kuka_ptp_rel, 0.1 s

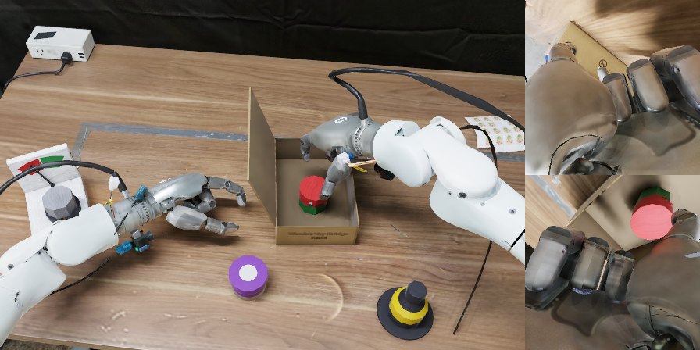R joints -9 -35 -63 -93 -36 -11 36, 608 0 85, 0 1 -100, -94 -35 0, 76, tips -52 -124 234, -49 -213 234, -13 -144 130, 6 -146 130, 25 -150 123. L joints 33 43 44 -56 -5 -46 -15, 533 146 51, -10 -82 -57, 99 -12 -1, 41, tips -39 138 237, -39 188 236, -12 143 138, 9 144 134, 28 149 125. Camera 25 52 849, 60 6 -80, 9 -100 0

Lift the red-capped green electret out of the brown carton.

R: PTP_REL {A1 0.02, A2 -0.04, A3 0.05, A4 -0.15, A5 0.04, A6 -0.06, A7 0.09}
R: GRIP(79.3)
L: GRIP(40.5)
